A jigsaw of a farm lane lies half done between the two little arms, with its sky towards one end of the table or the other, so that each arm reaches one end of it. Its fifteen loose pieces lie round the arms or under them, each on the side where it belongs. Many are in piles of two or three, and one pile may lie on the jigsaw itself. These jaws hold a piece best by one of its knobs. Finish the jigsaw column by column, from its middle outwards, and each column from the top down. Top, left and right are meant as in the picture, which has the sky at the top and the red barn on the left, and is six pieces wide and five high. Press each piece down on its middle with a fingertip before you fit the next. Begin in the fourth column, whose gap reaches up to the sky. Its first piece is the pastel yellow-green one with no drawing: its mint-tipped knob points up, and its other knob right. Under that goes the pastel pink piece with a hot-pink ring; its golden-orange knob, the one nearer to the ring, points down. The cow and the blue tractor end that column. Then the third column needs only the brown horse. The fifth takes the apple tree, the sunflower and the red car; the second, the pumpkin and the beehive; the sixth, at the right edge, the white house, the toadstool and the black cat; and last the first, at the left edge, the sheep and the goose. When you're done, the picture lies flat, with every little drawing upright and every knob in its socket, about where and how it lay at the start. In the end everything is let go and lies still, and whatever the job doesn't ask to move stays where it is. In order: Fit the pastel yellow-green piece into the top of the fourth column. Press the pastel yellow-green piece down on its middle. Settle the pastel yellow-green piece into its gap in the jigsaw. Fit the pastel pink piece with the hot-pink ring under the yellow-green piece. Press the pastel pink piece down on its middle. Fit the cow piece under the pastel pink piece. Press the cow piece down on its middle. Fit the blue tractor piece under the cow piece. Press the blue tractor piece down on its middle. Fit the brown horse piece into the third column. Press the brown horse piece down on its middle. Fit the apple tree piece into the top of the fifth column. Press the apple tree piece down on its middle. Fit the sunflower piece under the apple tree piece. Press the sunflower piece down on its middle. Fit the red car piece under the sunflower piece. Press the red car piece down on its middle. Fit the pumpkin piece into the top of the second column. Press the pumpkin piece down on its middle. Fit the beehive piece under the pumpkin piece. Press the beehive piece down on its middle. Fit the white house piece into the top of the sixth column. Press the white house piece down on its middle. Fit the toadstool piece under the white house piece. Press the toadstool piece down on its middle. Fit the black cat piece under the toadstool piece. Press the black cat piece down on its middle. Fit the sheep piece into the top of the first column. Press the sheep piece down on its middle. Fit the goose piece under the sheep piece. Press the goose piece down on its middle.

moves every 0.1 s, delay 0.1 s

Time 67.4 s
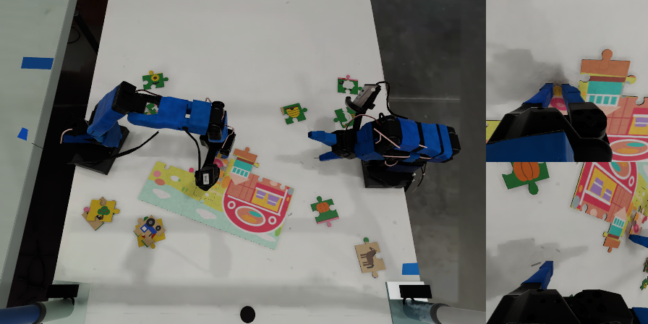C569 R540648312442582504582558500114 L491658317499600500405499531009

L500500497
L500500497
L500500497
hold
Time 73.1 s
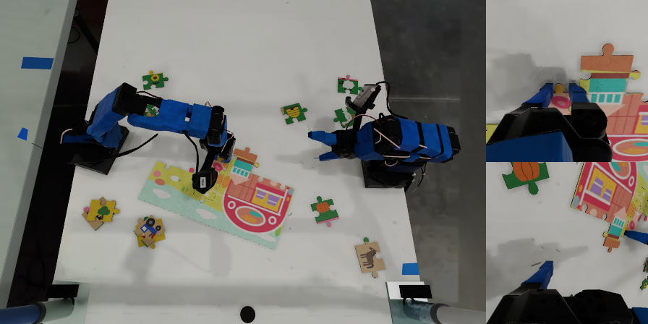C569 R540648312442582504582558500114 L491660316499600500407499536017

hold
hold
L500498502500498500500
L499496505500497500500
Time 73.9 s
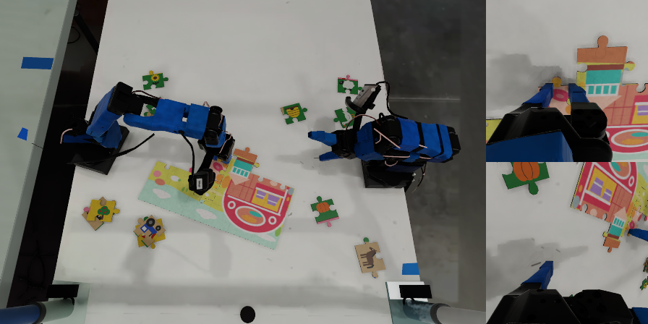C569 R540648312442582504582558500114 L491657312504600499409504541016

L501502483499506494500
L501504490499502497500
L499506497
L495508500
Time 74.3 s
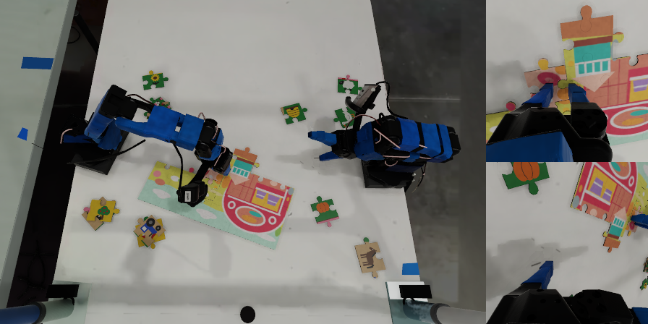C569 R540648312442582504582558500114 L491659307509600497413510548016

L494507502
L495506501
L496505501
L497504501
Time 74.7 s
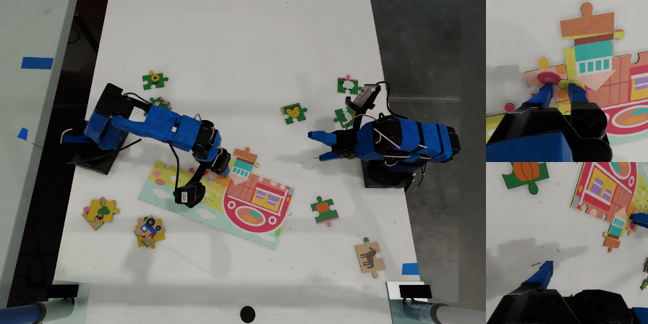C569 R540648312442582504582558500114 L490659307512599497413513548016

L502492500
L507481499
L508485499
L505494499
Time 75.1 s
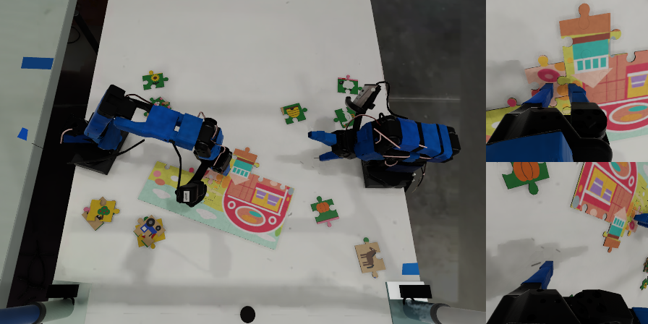C569 R540648312442582504582558500114 L493654306512599497413512548016

hold
hold
L499501501
hold
hold
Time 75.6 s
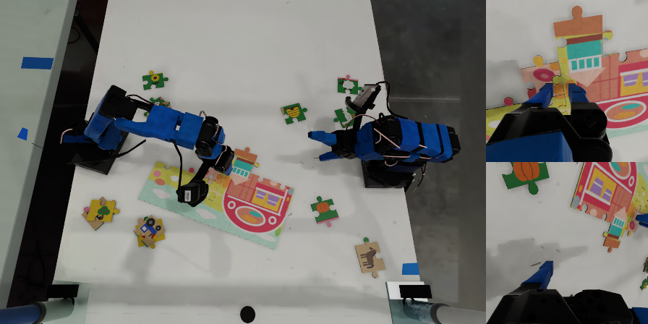C569 R540648312442582504582558500114 L492655306510599497413511548016

hold
hold
L499496506500496500516
L499491512500492500516
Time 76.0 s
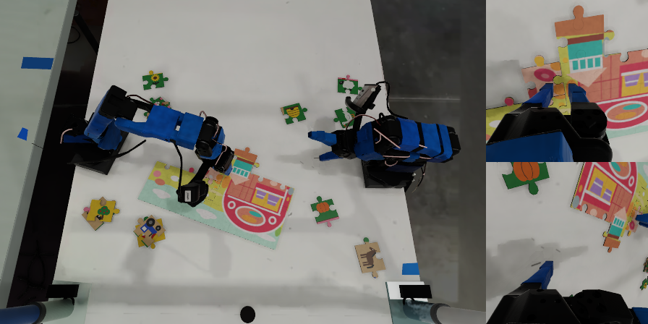C569 R540648312442582504582558500114 L492655306510599497412510547019

L496492523499480500511
L493495533498469500500
L485499541498459501500
L479499544498453501500
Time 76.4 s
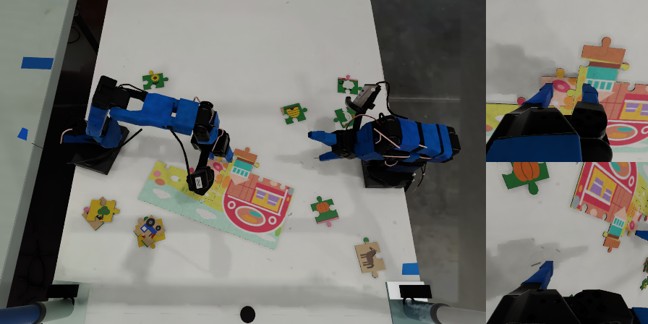C569 R540648312442582504582558500114 L488653318508600499401508507032

L473499544498451501500
L471499540498450501500
L468499535498450501500
L466499532498450501500
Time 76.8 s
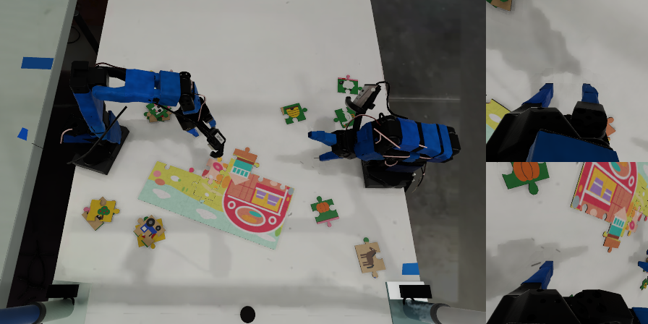C569 R540648312442582504582558500114 L476653334505600500421504438032

L464499526498450501500
L463500522499450500500
L462500517499450500500
L460500512499450501500
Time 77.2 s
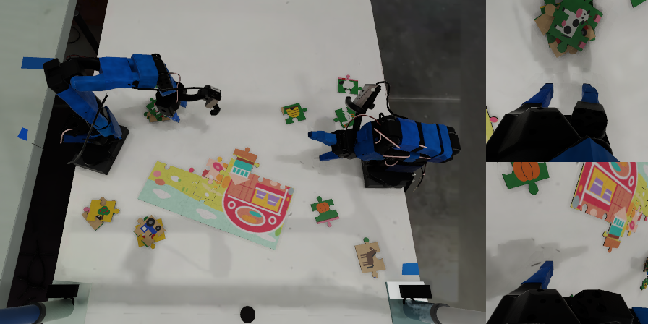C569 R540648312442582504582558500114 L460653344502600500484500401032

L463500506499453500500
L466500503499456501500
L473501500499464501500
L479501499500470500500
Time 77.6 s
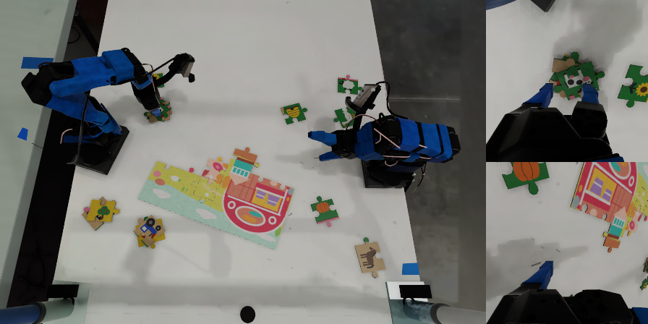C569 R540648312442582504582558500114 L447653345501600500545500411032

L485506500500480500500
L491510502500488500500
L496510503500493500500
L497509502500497500500
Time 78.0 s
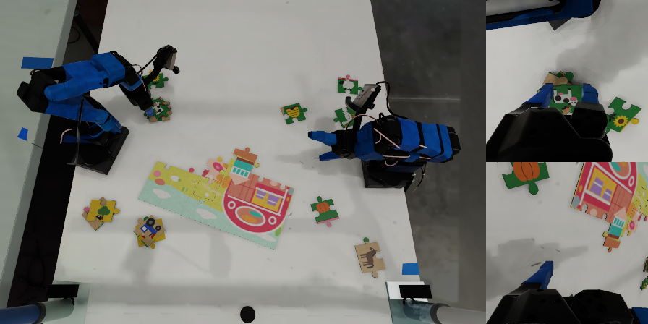C569 R540648312442582504582558500114 L443656345501600500562499422032

L498505501
L499502500
hold
hold
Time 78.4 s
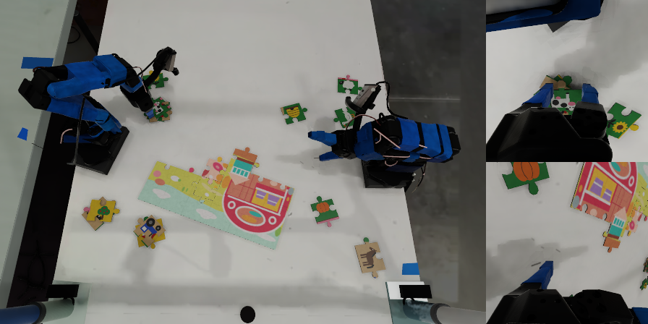C569 R540648312442582504582558500114 L443657345501600500563499422032

L499503501500498500495
L498506500500497500495
L497507499500498500489
L498507499500499500489
L499504500501499499489
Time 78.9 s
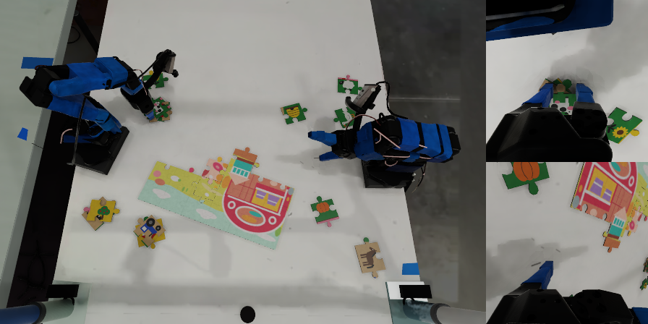C569 R540648312442582504582558500114 L443659345501600500564499424020

L500501502501499499489
L500501501501500499490
L500501499500500500492
L499501498499500501494
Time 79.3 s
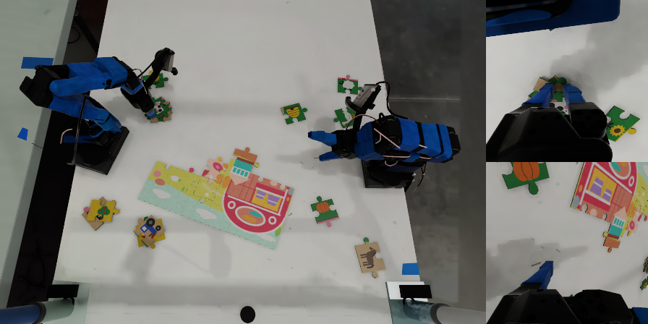C569 R540648312442582504582558500114 L443659347503600502566500425011

L498501498499500501495
L498502498499500501495
L499502499499500500495
L499501498499500501505
L499501499
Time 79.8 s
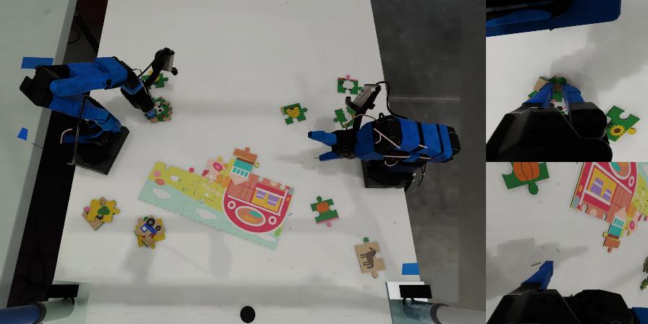C569 R540648312442582504582558500114 L443659347503600502566500425010

L499501499
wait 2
L501494500500502500509
L503487502500503500500
L511482504501514500500
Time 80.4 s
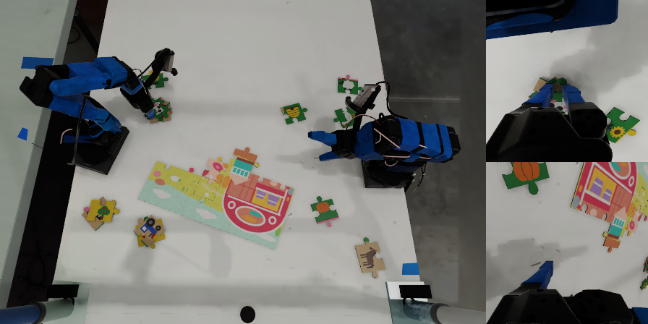C569 R540648312442582504582558500114 L441658345498600497566499425010

L521479509503525497500
L530486511503537497500
L536494510502545498500
L539496506502548497500
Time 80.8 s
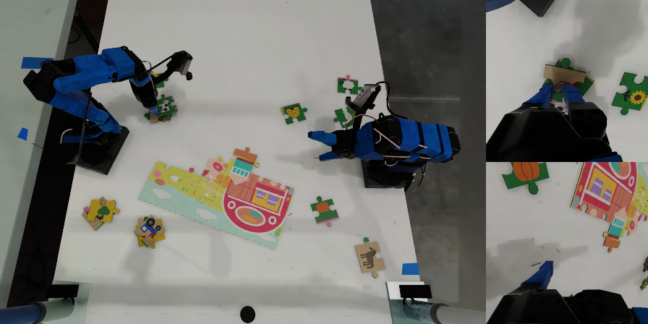C569 R540648312442582504582558500114 L451654347498600497521498402010

L539495502502549496500
L540496498502549497500
L541496495501549497500
L542495491501549497500
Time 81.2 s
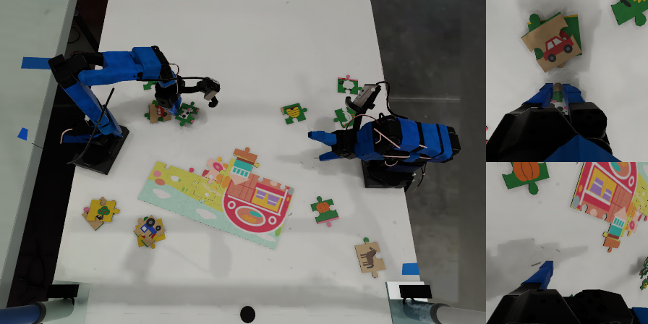C569 R540648312442582504582558500114 L466655346498600498451498413010

L543495488501549497500
L542495484501549496500
L542494481501549496500
L538494480501545496500
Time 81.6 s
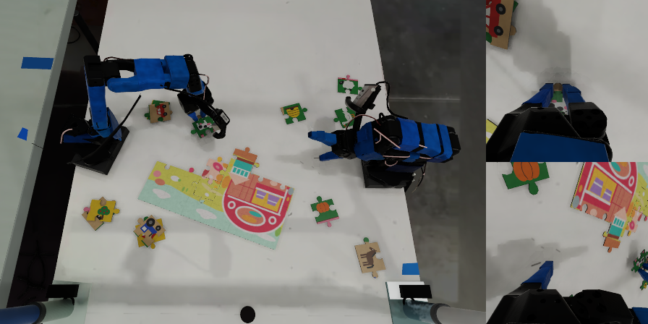C569 R540648312442582504582558500114 L481655340497600499405497467010

L535493479500542496500
L528493483500532496500
L523493486501524495500
L516499485500520496500
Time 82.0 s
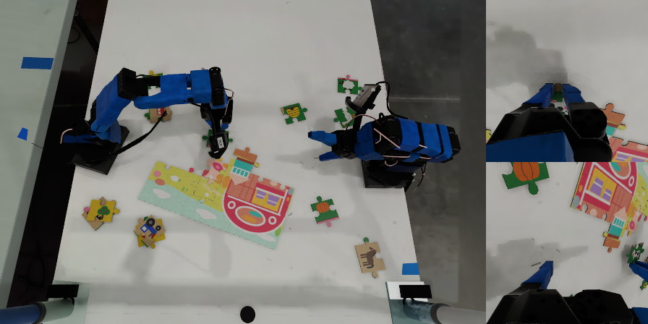C569 R540648312442582504582558500114 L492655332497600499401497515010

L512504482500518496500
L507502487500511497500
L504499495500504497500
L504497498500502497500
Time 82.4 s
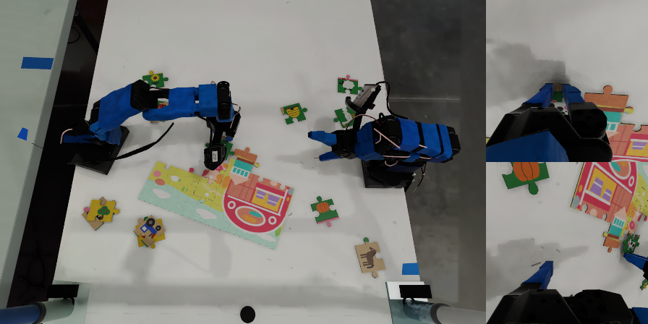C569 R540648312442582504582558500114 L493658328497600500405497530010

L505497498500502497500
L505495499500502496500
L505495499500501496500
L504494499500501497500
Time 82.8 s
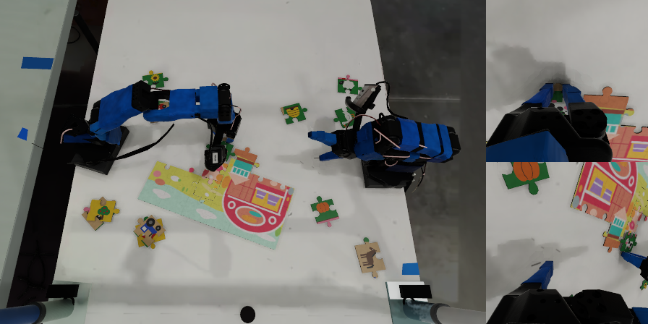C569 R540648312442582504582558500114 L493660327496600499405496531010

L505493499500501496500
L504493499500501496500
L504494499500501497500
L503495499
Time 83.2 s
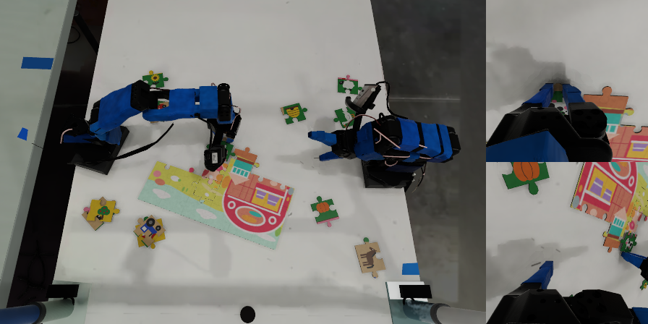C569 R540648312442582504582558500114 L494659327498600500405498531010

L503496500
hold
hold
hold
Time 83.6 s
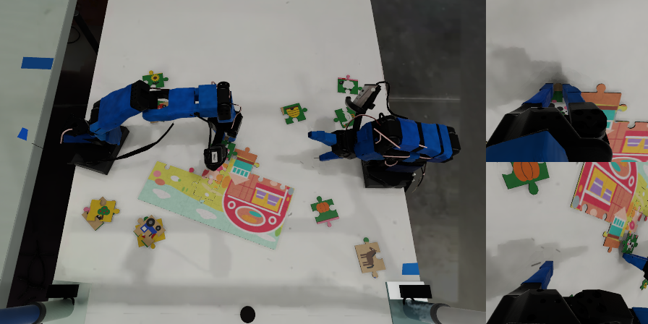C569 R540648312442582504582558500114 L495658327500600500405500532010

hold
hold
hold
L499501498500501500500
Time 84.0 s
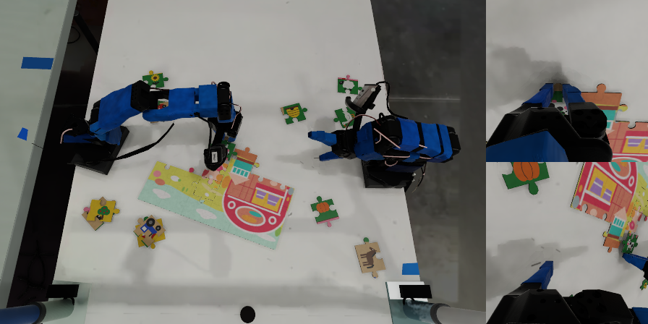C569 R540648312442582504582558500114 L495658327499600500405500532010

L498502497500502500500
L498504497
L501503499
L501502500
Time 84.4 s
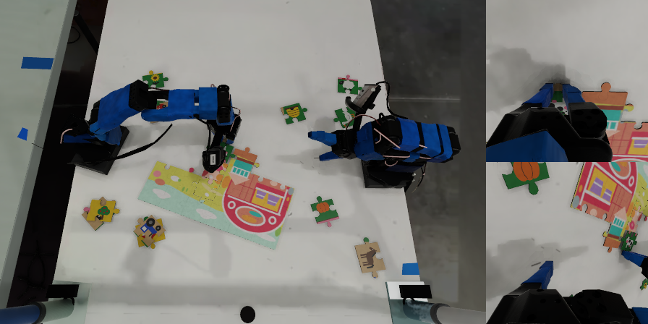C569 R540648312442582504582558500114 L494660326498600500406498533010

hold
hold
hold
L502500500
L503501500
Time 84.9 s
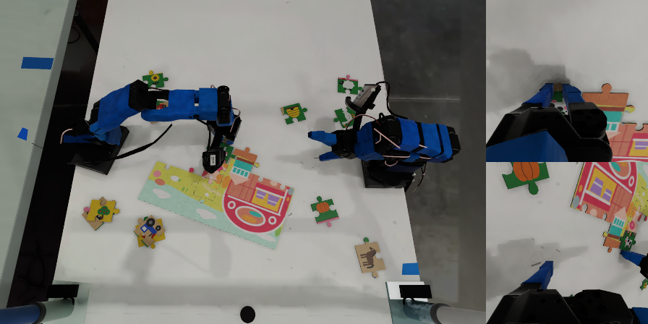C569 R540648312442582504582558500114 L494660326498600500406498533010

L502501499
L501501499
hold
hold
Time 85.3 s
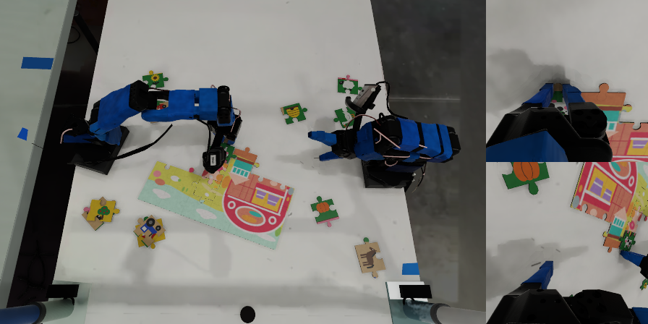C569 R540648312442582504582558500114 L494660326499600500406499534010

hold
L500501500500499500514
L500501500500499500507
hold
hold
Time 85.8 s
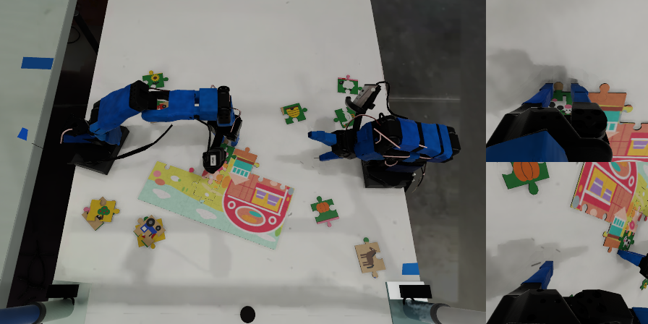C569 R540648312442582504582558500114 L494660326499600500406499534018

hold
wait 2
L499499501
L498498501
L499493497500502499500
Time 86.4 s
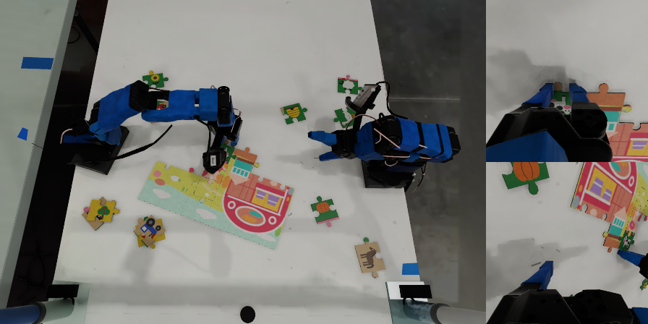C569 R540648312442582504582558500114 L494660326499600500406499534017

L501489492500503497500
L502491485500506494500
L501496481500507492500
L499502484500506495500
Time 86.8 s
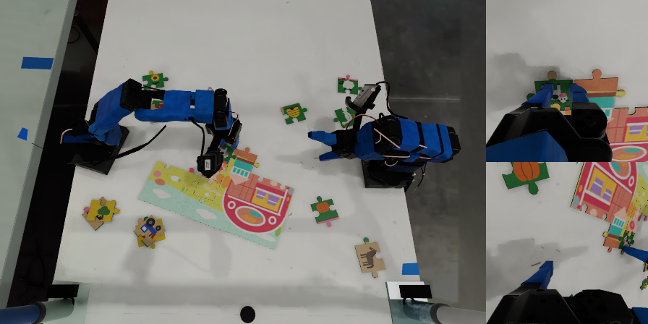C569 R540648312442582504582558500114 L495657321507600500409506541017

L499506490500504497500
L497507496
L494507499
L495505501
